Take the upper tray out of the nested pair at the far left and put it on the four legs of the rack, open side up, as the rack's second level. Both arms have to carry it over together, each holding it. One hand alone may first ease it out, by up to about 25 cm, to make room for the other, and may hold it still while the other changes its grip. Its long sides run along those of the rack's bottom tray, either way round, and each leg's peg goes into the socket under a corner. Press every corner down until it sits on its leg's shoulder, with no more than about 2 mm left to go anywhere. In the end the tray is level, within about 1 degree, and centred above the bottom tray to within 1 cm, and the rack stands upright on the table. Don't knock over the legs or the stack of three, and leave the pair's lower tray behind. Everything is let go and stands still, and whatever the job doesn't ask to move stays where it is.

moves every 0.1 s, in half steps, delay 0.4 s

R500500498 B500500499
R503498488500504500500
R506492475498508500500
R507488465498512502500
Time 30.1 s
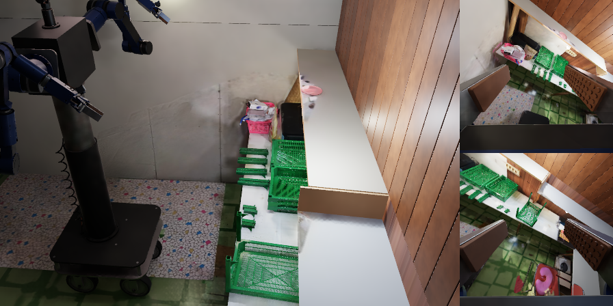C534 R401661528578563493523462410076 L423662786577564491522461411075 E500543

R510484457498516502500
R516480448496518502500
R519476444496518502500
R521472442496520502500
R527466441494522501500
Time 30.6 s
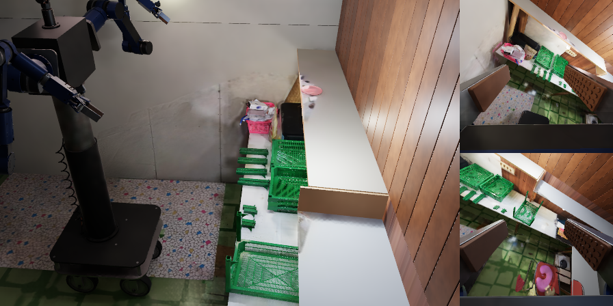C534 R403658522576563487515462409076 L423662786577564491522461411075 E500543

R537460444492522501500
R546458448492520501500
R554456455492520499500
R563458464492520499500
R576462475490516499500
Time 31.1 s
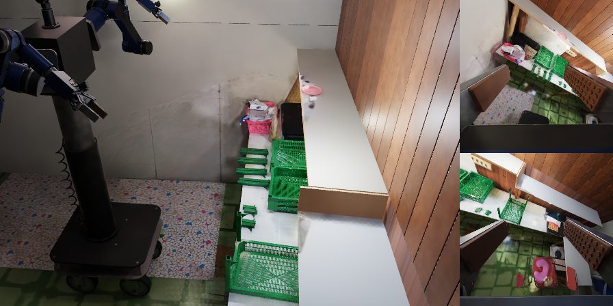C534 R410649506572563470497460408076 L423662786577564491522461411075 E500543

R589470490490514497500
R601482505490510497500
R612498520492506499500
R617516534494506499500
R623538551494502499500
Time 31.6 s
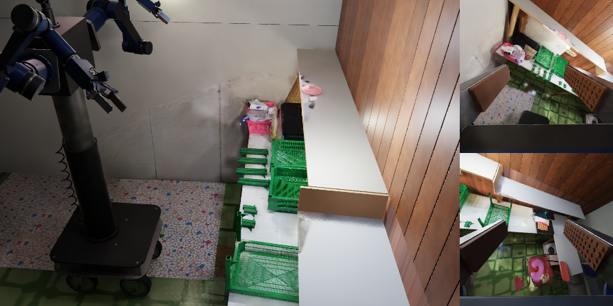C534 R427638498567559455480456412076 L423662786577564491522461411075 E500543

R626564567
R622590579500496502500
R613614592502494502500
R602638601504494504500
R586660611509492505500
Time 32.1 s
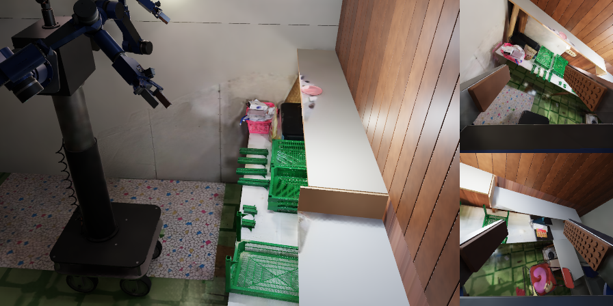C534 R462643509567554449473454416076 L423662786577564491522461411075 E500543

R567678616511490507500
R545692620513492509500
R523698624515492509500
R501702626517492511500
R481702624517494513500
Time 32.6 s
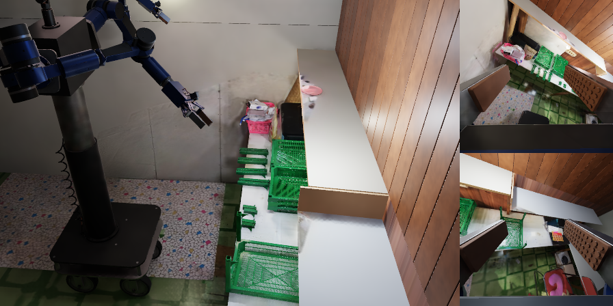C534 R488680537568559457478461411076 L423662786577564491522461411075 E500543

R463694622517494515500
R446682619519494514500
R436668610519496512500
R429650601517498513500
R426632591515498513500
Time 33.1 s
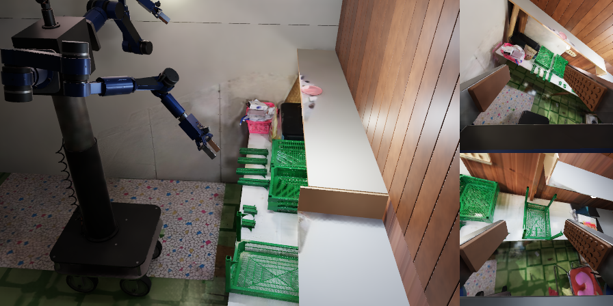C534 R490727567565570470484474405076 L423662786577564491522461411075 E500543

R429612581515498513500
R436590568513500511500
R446570551509500507500
R459550538507498505500
R476528520
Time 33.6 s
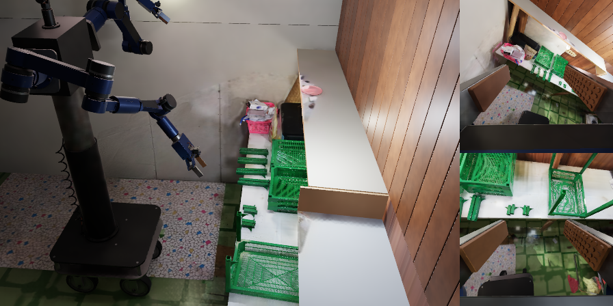C534 R471769597556582486487491401076 L423662786577564491522461411075 E500543

R491512507
R496504500
R498502498
hold
hold
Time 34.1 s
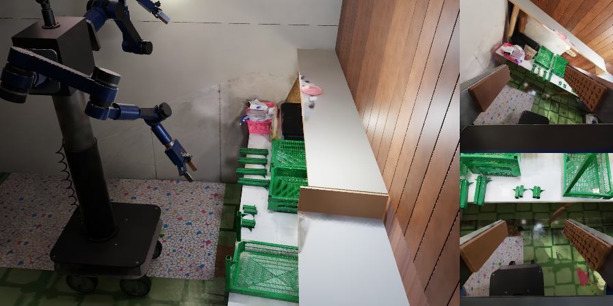C534 R463780606552585490488496401076 L423662786577564491522461411075 E500543

L500500504
L503496512502496500500
L508490519504494500500
L511486531506492501500
L514480541506488501500
L518474549508486499500
L523466554512486499500
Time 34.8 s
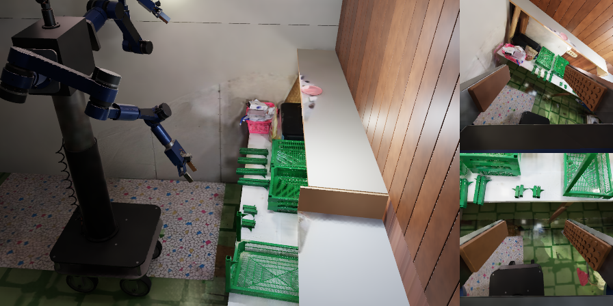C534 R462780606552585490488496401076 L424661788577564494524462411075 E500543

L525458554514486499500
L529450554514484499500
L537444551516484499500
L544440544520486498500
L551436534520488498500
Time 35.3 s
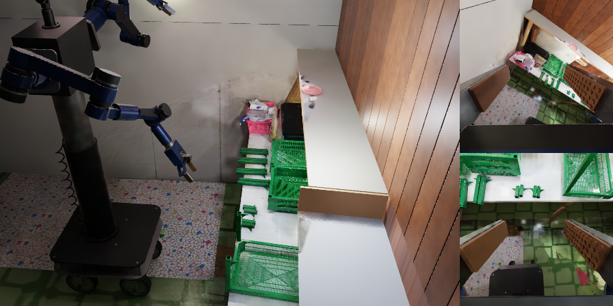C534 R462780605552585490488496401076 L429652802577563509535470412075 E500543

L560434521520490496500
L571436504522492496500
L581442487522496498500
L591450468522500498500
L602464447522502498500
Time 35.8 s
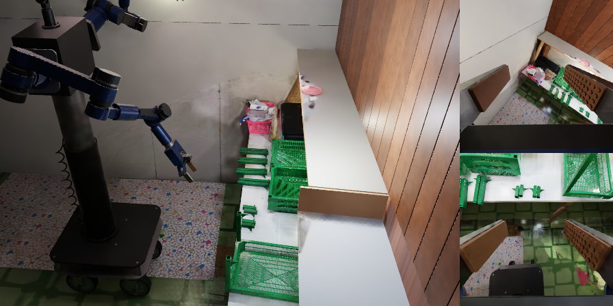C534 R462780605552585490488496401076 L442635812577557529547482413075 E500543

L610482426522506500500
L614504407520510502500
L615530389516514503500
L615560373514516505500
L606588360511518507500
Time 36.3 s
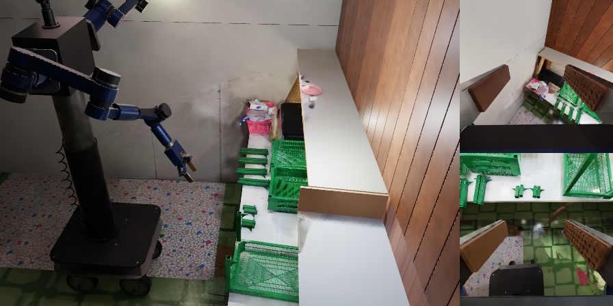C534 R462780605552585490488496401076 L469622802579547540547497412075 E500543

L595616349509522511500
L579642344507522513500
L558666340503522514500
L538684338499524516500
L514696340496522520500
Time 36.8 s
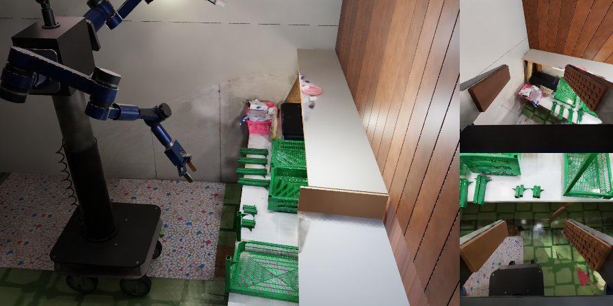C534 R462780606552585490488496401076 L499639767582546532532509406075 E500543

L488706346494520521500
L465706353492520521500
L441704359492520523500
L424696368490518523500
L411684379490514523500
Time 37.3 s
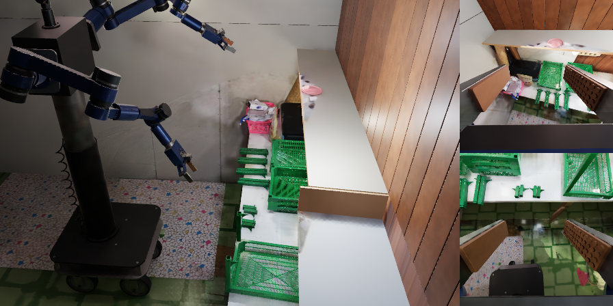C534 R462780606552585490488496401076 L508688724580559514511509401075 E500543

L402666390490512523500
L397648403488512521500
L398626417490510519500
L403606428492508519500
L416584439491506515500
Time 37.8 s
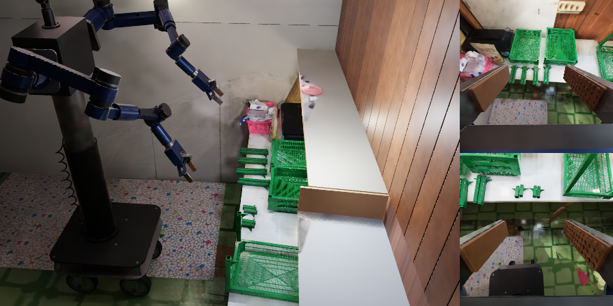C534 R462780605552585490488496401076 L491734692568573498496501400075 E500543

L432566454493504513500
L449546468497502508500
L472524482498500504500
L489508493
hold
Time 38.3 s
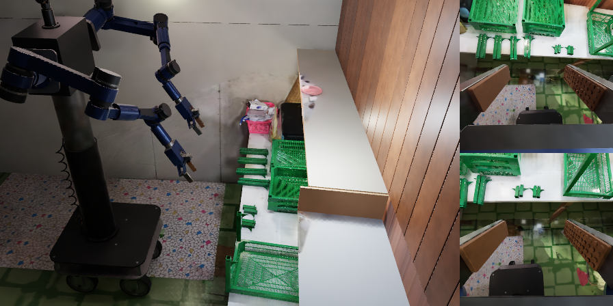C534 R462780606552585490488496401076 L467763672555582485489490401075 E500543

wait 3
B504503500
B508506500
B511510500
B514512500
B515513500
B515513500
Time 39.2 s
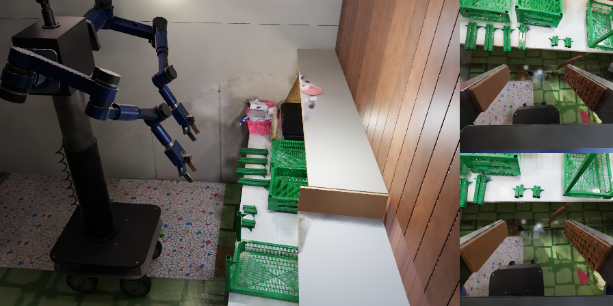C534 R463780606552585490488496401076 L462767668552584484489488401075 E500543

B515513500
B515513500
B515513500
B515513500
B514513500
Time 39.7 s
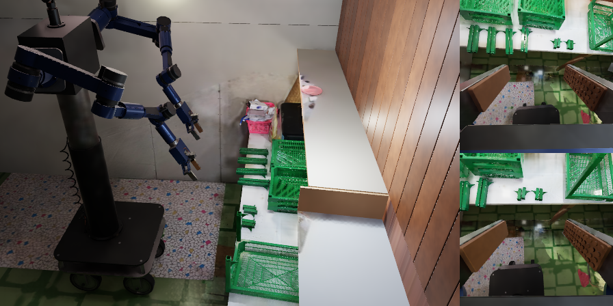C534 R467780609552585490488496401076 L467767671552584484489488401075 E500543

B514512500
B514512500
B515512500
B515513500
B515513500
